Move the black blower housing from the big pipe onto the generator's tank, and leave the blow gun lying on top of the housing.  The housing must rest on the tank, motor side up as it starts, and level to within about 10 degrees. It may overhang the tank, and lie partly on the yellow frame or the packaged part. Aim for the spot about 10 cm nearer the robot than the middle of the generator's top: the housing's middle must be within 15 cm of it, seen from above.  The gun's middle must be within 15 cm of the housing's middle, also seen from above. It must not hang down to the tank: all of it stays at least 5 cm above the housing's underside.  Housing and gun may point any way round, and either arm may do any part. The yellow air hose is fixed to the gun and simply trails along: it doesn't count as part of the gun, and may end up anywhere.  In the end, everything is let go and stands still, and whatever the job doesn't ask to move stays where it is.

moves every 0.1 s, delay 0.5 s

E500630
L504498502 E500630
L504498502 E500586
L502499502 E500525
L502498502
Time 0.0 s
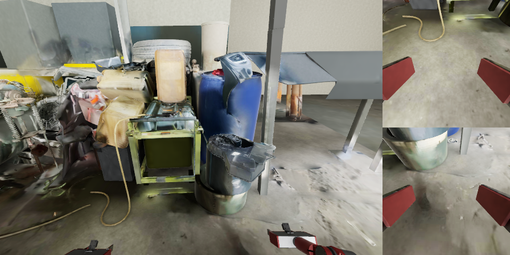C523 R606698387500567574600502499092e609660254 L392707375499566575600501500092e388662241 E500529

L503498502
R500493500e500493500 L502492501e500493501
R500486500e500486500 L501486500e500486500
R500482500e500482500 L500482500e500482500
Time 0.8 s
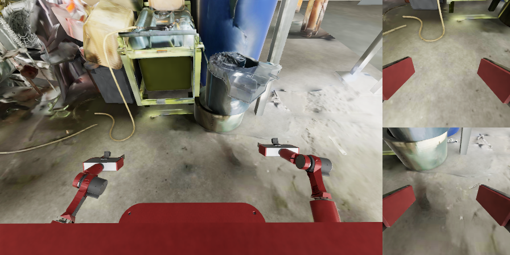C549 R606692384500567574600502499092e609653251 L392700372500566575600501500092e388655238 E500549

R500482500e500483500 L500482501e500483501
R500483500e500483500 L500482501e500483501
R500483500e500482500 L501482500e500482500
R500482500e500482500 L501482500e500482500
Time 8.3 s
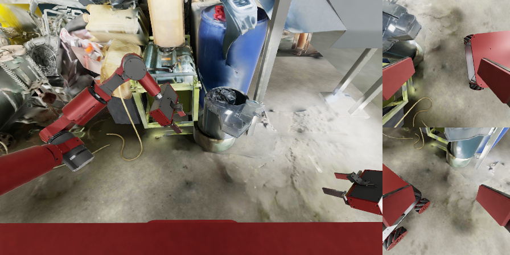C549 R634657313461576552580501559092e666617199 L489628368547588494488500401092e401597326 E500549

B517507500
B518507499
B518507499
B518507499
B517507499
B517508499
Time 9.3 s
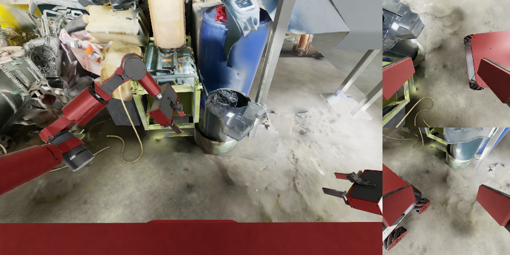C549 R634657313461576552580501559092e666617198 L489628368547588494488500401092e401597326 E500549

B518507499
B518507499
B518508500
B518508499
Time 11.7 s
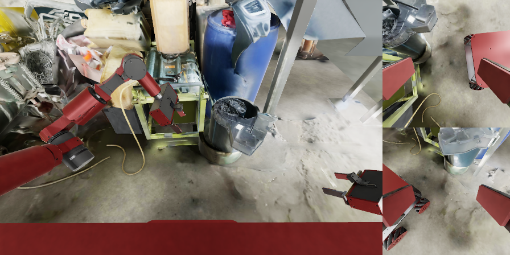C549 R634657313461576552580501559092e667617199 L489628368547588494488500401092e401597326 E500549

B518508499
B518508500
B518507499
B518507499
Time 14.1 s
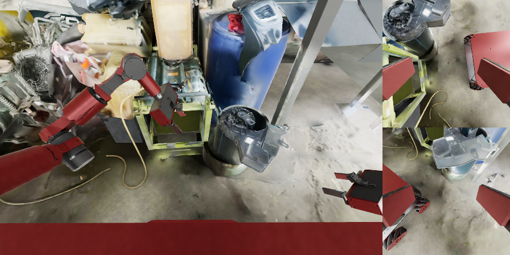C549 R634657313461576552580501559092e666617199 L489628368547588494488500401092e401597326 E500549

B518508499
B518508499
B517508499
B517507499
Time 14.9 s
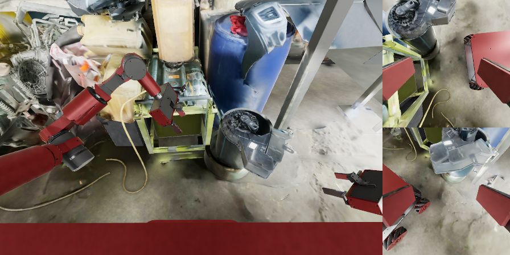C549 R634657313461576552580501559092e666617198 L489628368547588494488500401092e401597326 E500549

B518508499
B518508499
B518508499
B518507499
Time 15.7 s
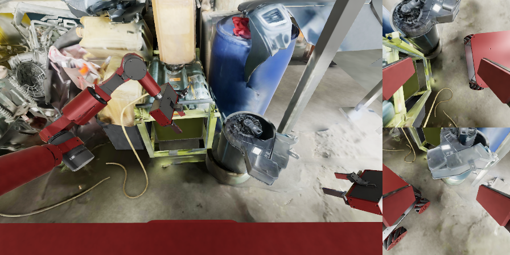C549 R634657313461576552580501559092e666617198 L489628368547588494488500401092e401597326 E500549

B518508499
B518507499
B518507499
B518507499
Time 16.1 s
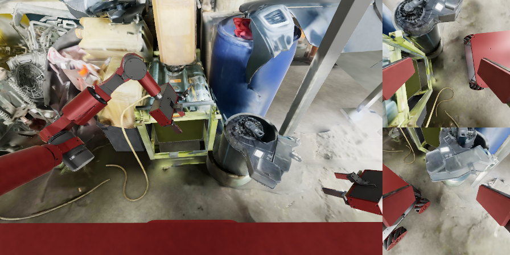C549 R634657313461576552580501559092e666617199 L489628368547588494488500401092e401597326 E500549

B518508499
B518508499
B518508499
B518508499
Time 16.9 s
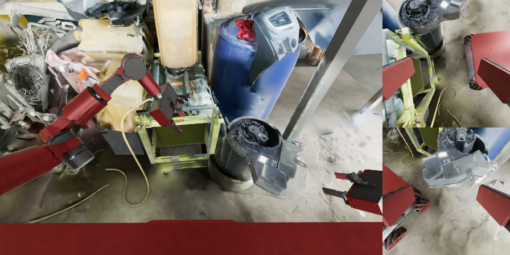C549 R634657313461576552580501559092e666617198 L489628368547588494488500401092e401597326 E500549

B518508499
B518508499
B518508499
B518508499
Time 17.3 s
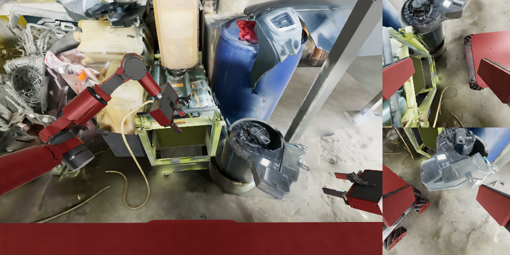C549 R634657313461576552580501559092e666617199 L489628368547588494488500401092e401597326 E500549

B518507499
B518507499
B518507499
B517508499
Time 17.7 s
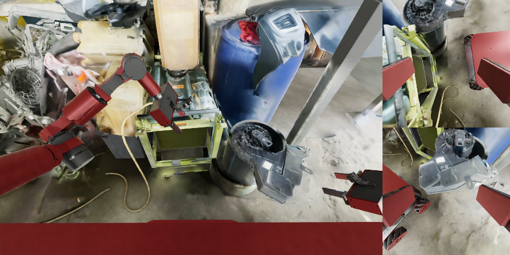C549 R634657313461576552580501559092e666617199 L489628368547588494488500401092e401597326 E500549

B517508499
B517508499
B518507499
B518507499
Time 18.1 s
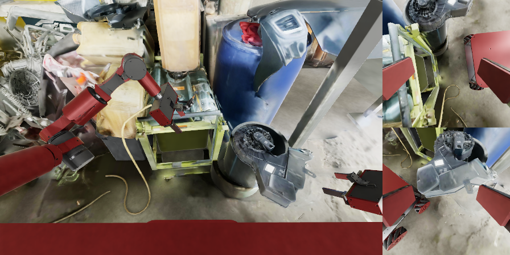C549 R634657313461576552580501560092e666617198 L489628368547588494488500401092e401597326 E500549

B518507499
B518508499
B518508500
B518508499
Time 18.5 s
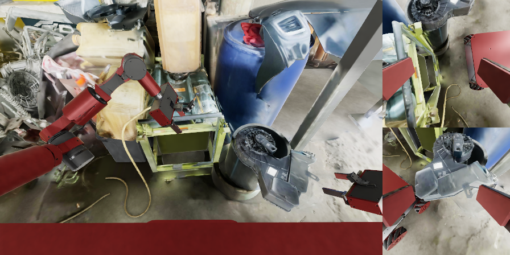C549 R634657313461576552580501560092e666617199 L489628368547588494488500401092e401597326 E500549

B518508499
B517507499
B517507499
B517507499
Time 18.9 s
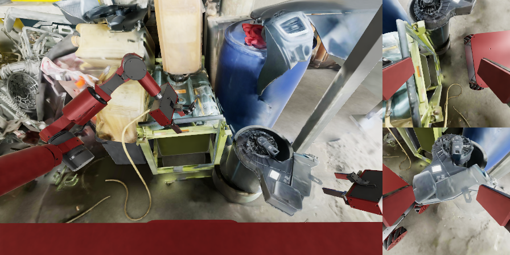C549 R634657313461576552580501560092e666617199 L489628368547588494488500401092e401597326 E500549

B518507499
B518508499
B518508499
B518508499
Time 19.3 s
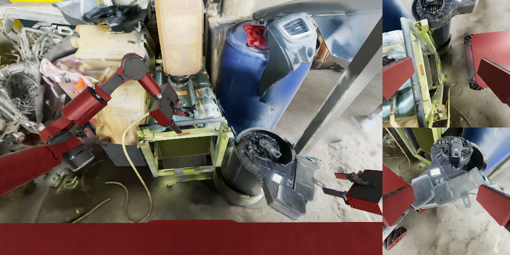C549 R634657313461576552580501560092e666617199 L489628368547588494488500401092e401597326 E500549

B518508499
B518507499
B518507499
B517507499
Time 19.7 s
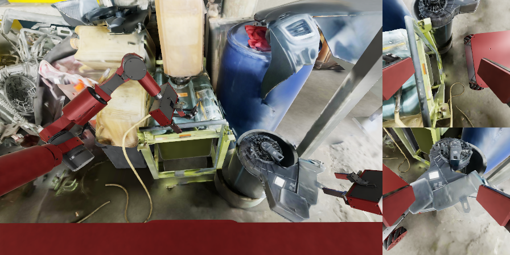C549 R634657313461576552580501560092e666617199 L489628368547588494488500401092e401597326 E500549

B517508499
B517508499
B518508500
B518508499
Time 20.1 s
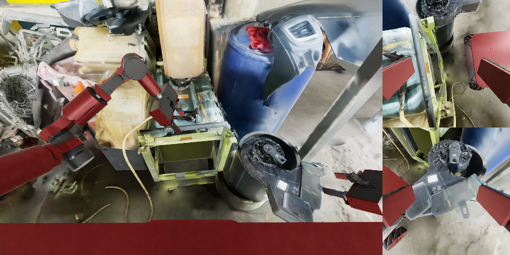C549 R634657313461576552580501560092e666617198 L489628368547588494488500401092e401597326 E500549

B518507499
B518507499
B518507499
B518508499
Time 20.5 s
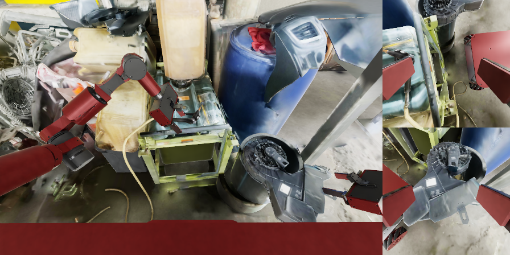C549 R634657313461576552580501560092e666617199 L489628368547588494488500401092e401597326 E500549

B518508499
B517508499
B517507499
B517507499
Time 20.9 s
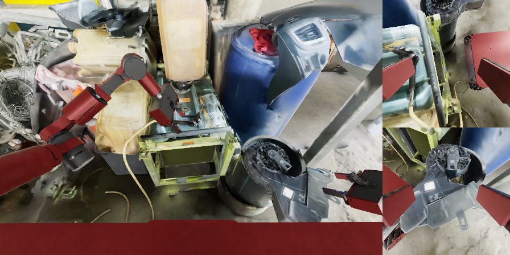C549 R634657313461576552580501560092e666617199 L489628368547588494488500401092e401597326 E500549

B518507499
B518508499
B518508499
B518508499
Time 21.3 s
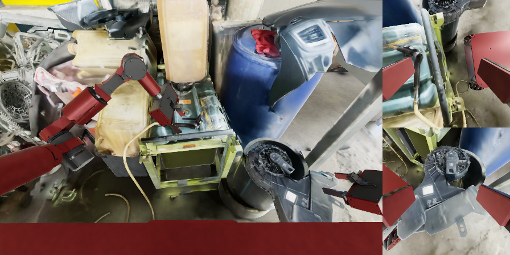C549 R634657313461576552580501560092e666617199 L489628368547588494488500401092e401597326 E500549

B518508499
B518508499
B518508499
B519507499
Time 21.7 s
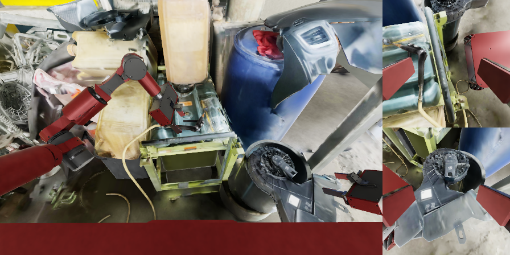C549 R634657313461576552580501560092e666617199 L489628368547588494488500401092e401597326 E500549

B519507499
B519507498
B518508498
B518508498
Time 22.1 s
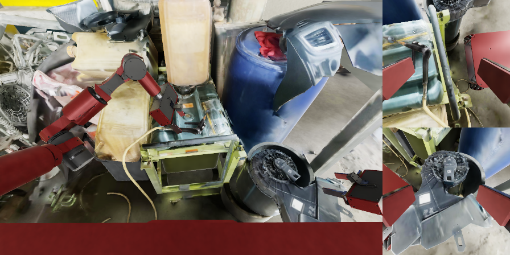C549 R634657313461576552580501560092e666617199 L489628368547588494488500401092e401597326 E500549

B518508498
B518508499
B519508499
B519508499
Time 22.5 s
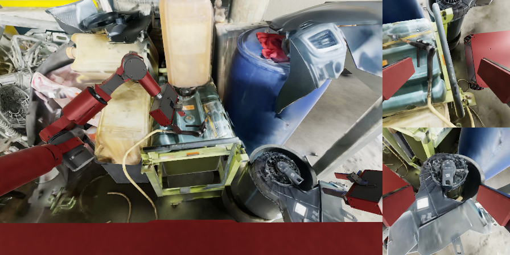C549 R634657313461576552580501560092e666617199 L489628368547588494488500401092e401597326 E500549

B519508498
B519508498
B514506499
B509504499
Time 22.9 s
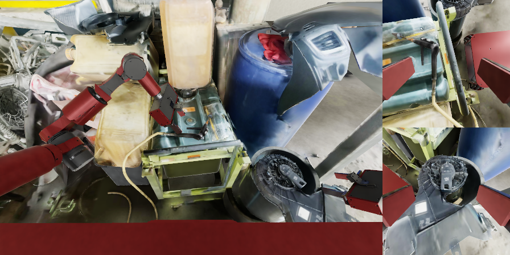C549 R634657313461576552580501560092e666617199 L489628368547588494488500401092e401597326 E500549

B505502499
hold
hold
hold
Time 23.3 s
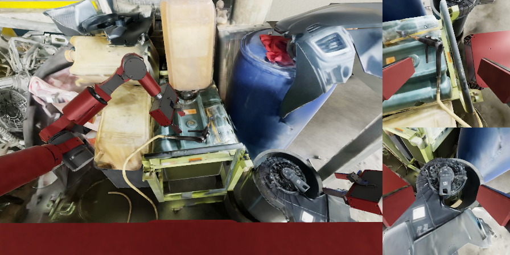C549 R634657313461576552580501560092e667617198 L489628368547588494488500401092e401597325 E500549

hold
R499504502500500500481 L500504502500500500460
R497509503500499500481 L501510503500500500460
R492519507500499500493 L502522506500499500482
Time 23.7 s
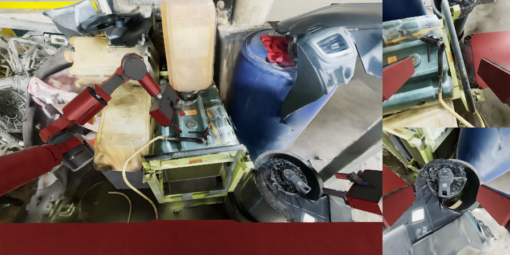C549 R634657313461576552580501560092e666617199 L489628368547588494488500401092e401597326 E500549

R488529511 L503532509501499500494
R485539513 L503543510500498500500
R484545515 L503549511
R490542509 L502545506
R496537504 L502538502
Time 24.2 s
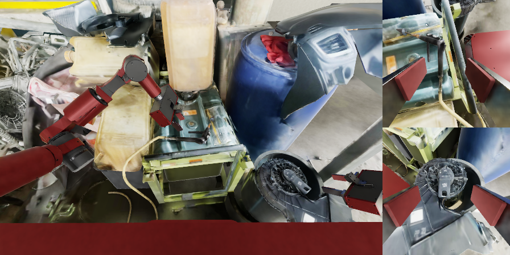C549 R632662315461577551580500560074e664620200 L489633369547588494488500401053e401599325 E500549

R498529501 L501529500
R499520500 L500521499
R500515500 L500516500
R500512500 L500512500
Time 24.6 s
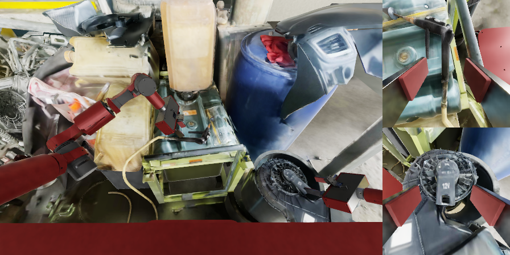C549 R627679320461577551579500561074e657629203 L490652373547588495490500401051e403606322 E500549

R500506500 L500506500
L500502500
hold
hold
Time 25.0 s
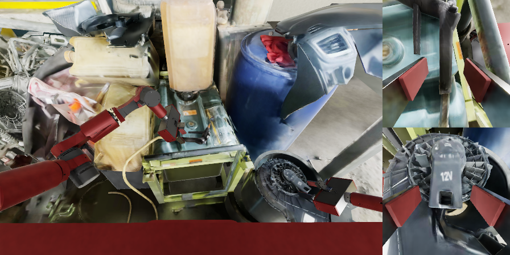C549 R627689320461577551580500560074e653632204 L490663373547588495490499401051e404610319 E500549

R499500500500500500460 L500500500501500500460
R498500500500500500460 L500500500501500499460
R499499498499499500460 L500500499500500500474
R501498498499500500460 L500499499500499500477
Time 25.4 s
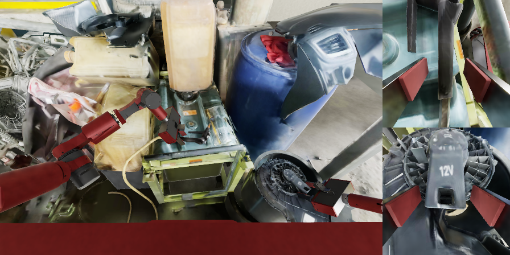C549 R627691320461577551580501560074e652633204 L490664373547588495490499401051e404611319 E500549

R500500499500500500460 L500500500500500500476
R499500500500500500460 L500500500500500500476
L500495500
L499490500
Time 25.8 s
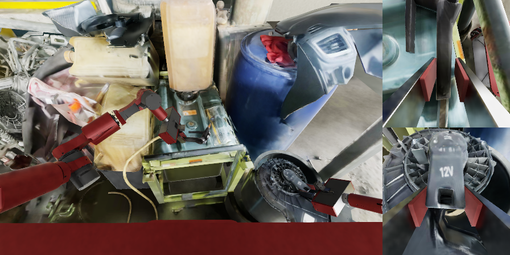C549 R627691320461576551580500560044e652633204 L490664373547588495490500401024e404611318 E500549

R500496500 L500478500
R500492499 L500468500
R500484499 L500456500
R500477500 L500450500
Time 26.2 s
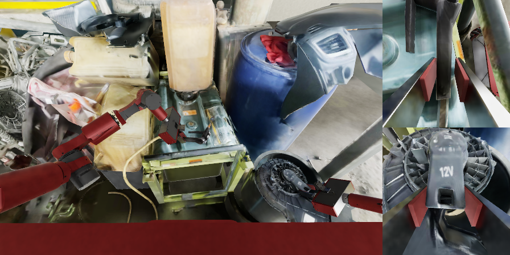C549 R627691320461577551579500561044e652633204 L490664373547588495490500401025e404610319 E500549

R500467501 L494449500
R500460500 L488449499
R500454500 L479459497500493500490
R500451500 L472466497500485500490
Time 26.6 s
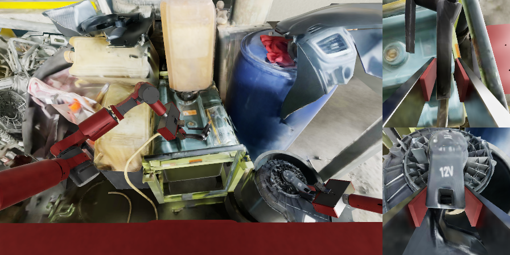C549 R626689319461578549579501561044e653632203 L490654373547588495490500401025e404608320 E500549

R498451499 L464478496500481500490
R496450499 L459483496501480500490
R490451498 L455488495501480500490
R486448497 L452489494501479500490
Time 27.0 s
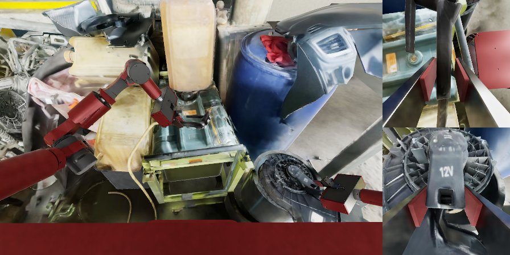C549 R626672318461577550579502561044e660627204 L486630372548588497494500400025e400601324 E500549

R484455497 L459493495500482500490
R484460498 L466494496500486500490
R487468498 L477496498500490500490
R489474499 L486498499500494500490
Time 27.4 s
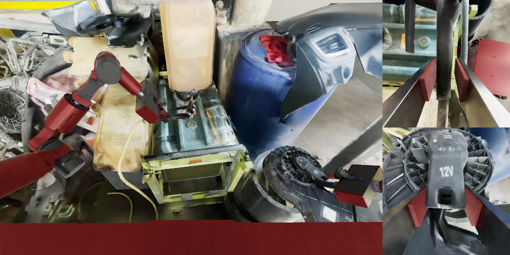C549 R624652317461577550580502560044e667621209 L469622370547588511524500403025e388604321 E500549

R492482500 L494499499
R496489500
R498494500
R499498501
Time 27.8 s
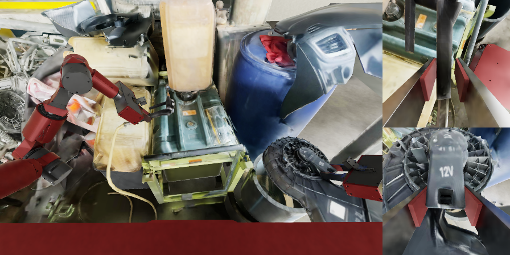C549 R618635316461577550579501561044e673616216 L454620368542588522545500411025e378608317 E500549

hold
hold
hold
hold
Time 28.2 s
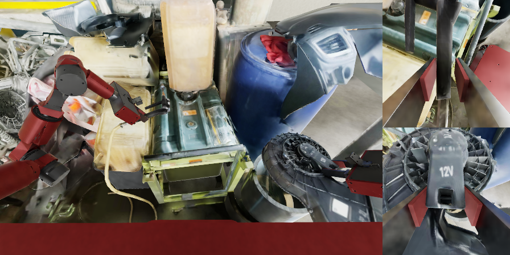C549 R615630316461577550579501561044e675614221 L452620368542588523547500412025e377608317 E500549

R497499502
R494499504
R487499509500502500490
R481499513
R473499518501502500490
R466499522501504500490
R458497527501504500490
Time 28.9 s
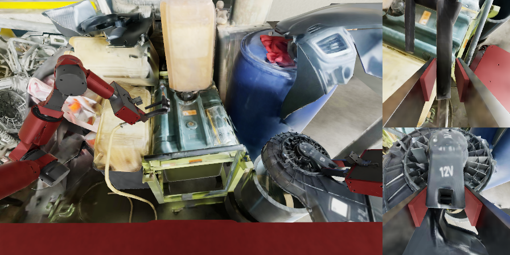C549 R614630316461577550579501561044e675616224 L452619368542588523547500412025e377609317 E500549

R454497530501504500490
R452497531502504500490
R451497531501504500490
R452498530501504500490
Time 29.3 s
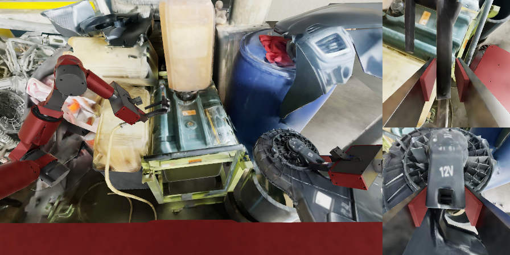C549 R603630323464578551582501557044e669621241 L452619368542588523547500412025e377609316 E500549

R452497530501505500490
R453498531500505500490
R453498533501504500490
R456499533501504500490
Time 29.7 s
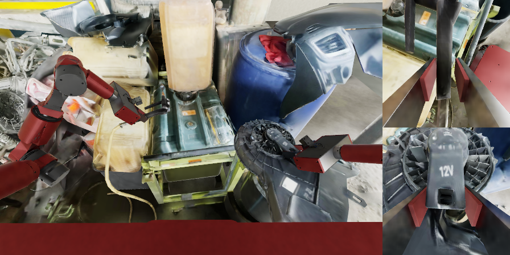C549 R584630336467578554586501551043e653629268 L452620368542588523547500412025e377608316 E500549

R455499535500505500490
R458499537500504500490
R460499538501504500490
R462499540501503500490
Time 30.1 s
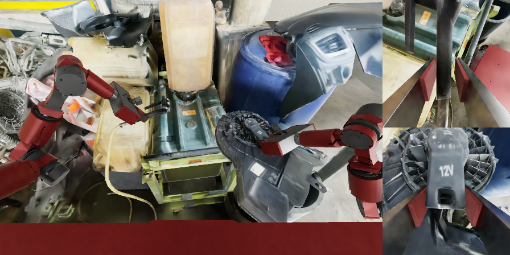C549 R564630350472577557590500544043e632631288 L452620368542588523547500412025e377608316 E500549

R462499542500502500490
R465499543500503500490
R466499544e457489512
R468499545500502500490e457488510
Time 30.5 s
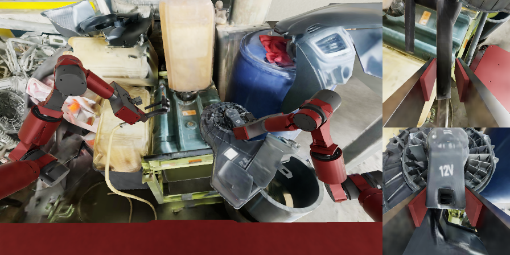C549 R546630366476577559593500538043e614629299 L452620368542588523547500412025e377608316 E500549

R469500544500503500490
R469498546501503500490
R469498547501502500490
R472499542500502500490e459476508
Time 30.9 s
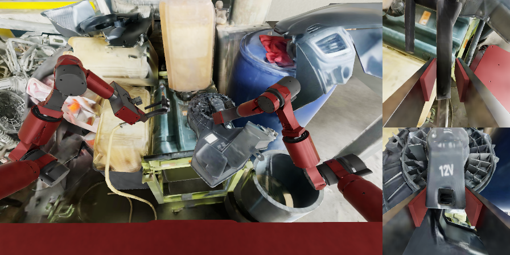C549 R532631385478577560594500534044e599623307 L452620368542588523547500412025e377608316 E500549

R475501537500502500490e459477504
R480512523
R489521513
R496521505
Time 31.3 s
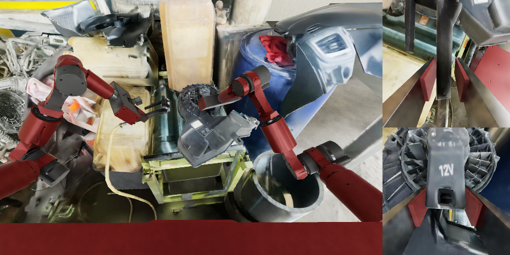C549 R519632404481577560595500531044e583615312 L452620368542588523547500412025e377608316 E500549

R499516501e491510490
R500513500e490510489
R500512499
R499509500
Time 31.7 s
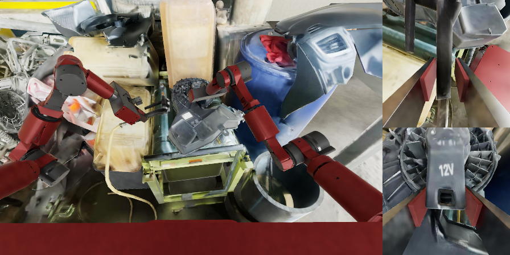C549 R512637416482577561596500529044e572609314 L452620368542588523548500412025e377608317 E500549

R499507500
R500503500
Re495502496
Re495501497
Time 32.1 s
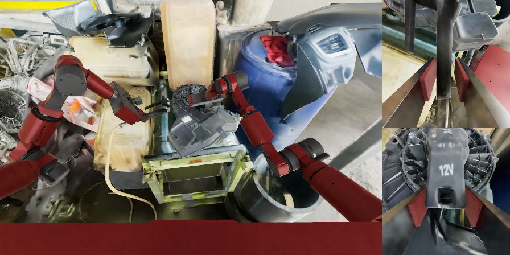C549 R511643416482577561596500528043e569611311 L452620368542588523548500412025e377608316 E500549

hold
hold
hold
hold
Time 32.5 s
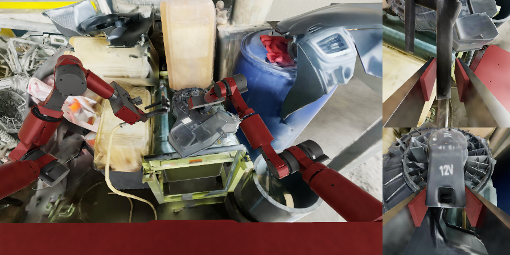C549 R512645416482577561596500528044e569613310 L452620368542588523548500412025e377608316 E500549

hold
R500499500500500500530
R500499500500500500530
R500499500500500500520
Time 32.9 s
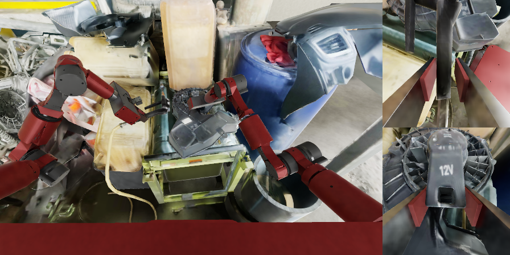C549 R511645416482577561596500529044e568613310 L452620368542588523548500412025e377608316 E500549

R500503499
hold
hold
hold
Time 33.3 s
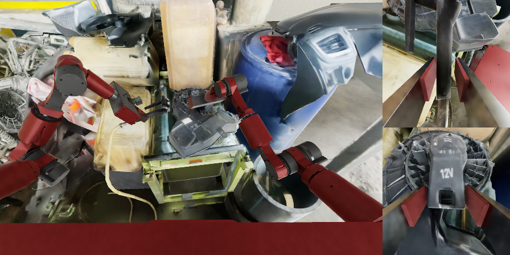C549 R511643416481576562596500529073e568613310 L452620368542588523548500412025e377608316 E500549

hold
R501494498
R502488497
R504476493
R506465489
R514458485e497500498 L505499500
R521455480e497502497 L510500500
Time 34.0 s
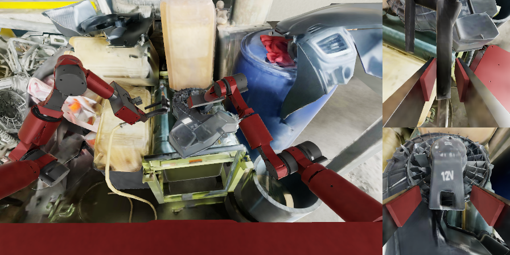C549 R511643416481577561596500529073e568612310 L452620368542588523548500412025e377608316 E500549

R533468477 L522500501
R544479476 L532500502
R551488475 L543500503
R552491476 L550500504
